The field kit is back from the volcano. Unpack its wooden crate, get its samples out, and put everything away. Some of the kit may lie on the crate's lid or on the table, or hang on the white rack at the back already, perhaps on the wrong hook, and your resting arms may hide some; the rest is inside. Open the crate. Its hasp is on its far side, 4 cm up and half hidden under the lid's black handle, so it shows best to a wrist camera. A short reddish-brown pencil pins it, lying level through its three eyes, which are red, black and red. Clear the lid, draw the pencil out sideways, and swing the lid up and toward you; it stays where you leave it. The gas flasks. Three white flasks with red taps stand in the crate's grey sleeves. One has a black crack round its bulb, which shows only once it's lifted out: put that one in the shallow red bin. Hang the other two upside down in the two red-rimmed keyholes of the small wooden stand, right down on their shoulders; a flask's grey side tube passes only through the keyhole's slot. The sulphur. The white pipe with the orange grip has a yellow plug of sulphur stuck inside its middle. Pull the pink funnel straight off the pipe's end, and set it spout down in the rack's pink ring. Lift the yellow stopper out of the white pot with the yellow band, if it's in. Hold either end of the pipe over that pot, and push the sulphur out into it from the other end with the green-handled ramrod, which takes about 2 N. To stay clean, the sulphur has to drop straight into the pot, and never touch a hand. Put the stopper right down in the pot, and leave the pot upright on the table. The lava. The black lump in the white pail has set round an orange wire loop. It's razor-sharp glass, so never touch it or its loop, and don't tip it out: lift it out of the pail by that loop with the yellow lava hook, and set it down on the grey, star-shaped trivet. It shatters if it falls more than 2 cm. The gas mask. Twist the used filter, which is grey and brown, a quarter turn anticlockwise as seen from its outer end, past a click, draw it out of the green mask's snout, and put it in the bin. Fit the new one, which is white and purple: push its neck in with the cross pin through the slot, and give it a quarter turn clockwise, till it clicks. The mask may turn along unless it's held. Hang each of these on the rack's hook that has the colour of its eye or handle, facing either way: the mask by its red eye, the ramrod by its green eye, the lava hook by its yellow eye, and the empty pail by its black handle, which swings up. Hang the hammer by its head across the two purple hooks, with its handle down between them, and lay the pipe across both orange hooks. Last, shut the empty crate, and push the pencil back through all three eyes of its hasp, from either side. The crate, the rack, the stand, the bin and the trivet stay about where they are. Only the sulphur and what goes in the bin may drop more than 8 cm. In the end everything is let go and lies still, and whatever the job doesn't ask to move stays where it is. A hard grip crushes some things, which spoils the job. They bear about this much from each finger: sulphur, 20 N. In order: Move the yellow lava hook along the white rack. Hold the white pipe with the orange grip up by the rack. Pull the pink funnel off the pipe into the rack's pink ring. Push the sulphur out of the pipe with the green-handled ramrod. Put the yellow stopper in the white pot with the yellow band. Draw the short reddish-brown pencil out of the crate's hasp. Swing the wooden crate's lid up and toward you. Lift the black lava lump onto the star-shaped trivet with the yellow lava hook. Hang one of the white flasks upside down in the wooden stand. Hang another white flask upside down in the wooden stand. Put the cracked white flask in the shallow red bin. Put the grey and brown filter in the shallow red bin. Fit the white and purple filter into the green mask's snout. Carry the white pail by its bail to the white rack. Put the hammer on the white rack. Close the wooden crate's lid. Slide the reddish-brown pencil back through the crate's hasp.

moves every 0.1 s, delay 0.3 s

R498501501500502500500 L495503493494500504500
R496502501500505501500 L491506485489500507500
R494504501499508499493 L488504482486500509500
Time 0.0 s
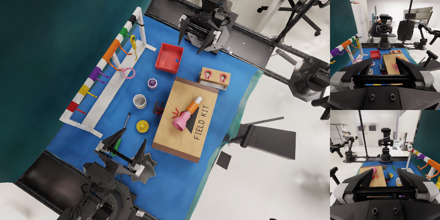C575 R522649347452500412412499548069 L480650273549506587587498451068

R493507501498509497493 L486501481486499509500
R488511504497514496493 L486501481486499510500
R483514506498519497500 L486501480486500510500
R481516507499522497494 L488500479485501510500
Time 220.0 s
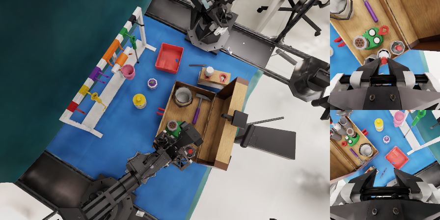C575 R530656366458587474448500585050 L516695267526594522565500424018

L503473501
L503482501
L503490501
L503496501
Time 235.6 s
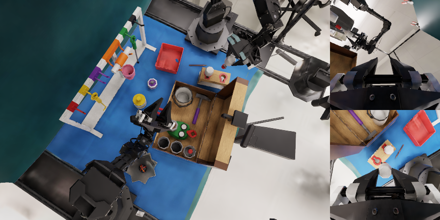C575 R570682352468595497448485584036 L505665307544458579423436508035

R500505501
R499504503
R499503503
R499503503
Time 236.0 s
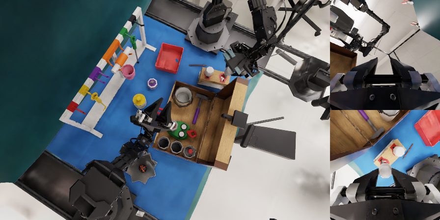C575 R571688346474596498447487584036 L505665307544458579423436508035

R499502503
R499502502
hold
hold
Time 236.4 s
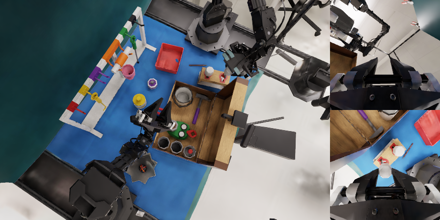C575 R571689346474597499447487584036 L505665307544458579423436508035

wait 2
R501502499499499500490
R501504499498499499490
R501505499
R501505499497500499490
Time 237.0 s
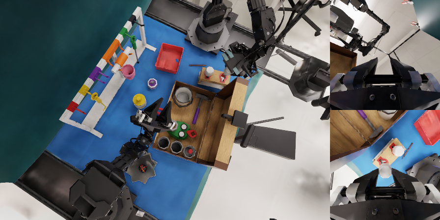C575 R571689346475597500448486584036 L505665307544458579423436508035

R500503499
hold
R500499499
R500499498
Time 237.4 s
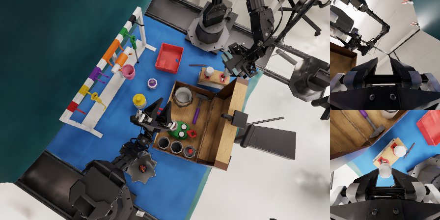C575 R571692346476597498447488584036 L505665307544458579423436508035

R500501499497501500490
R500503499496500500490
R500504501494500499490
R500504502493500499490
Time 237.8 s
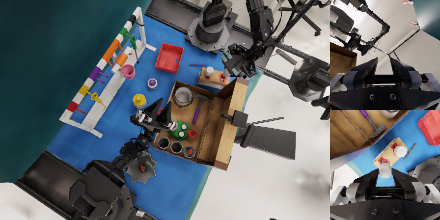C575 R571692346476597497446489584036 L505665307544458579423436508035

R501505503493500499490
R501507503494499499490
R501510501496499500490
R501512500
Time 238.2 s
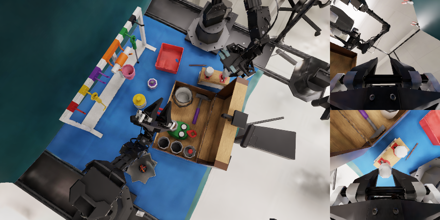C575 R571694347477597492448495585036 L505665307544458579423436508035

R501509500
R501509500
R501510500
R502511500
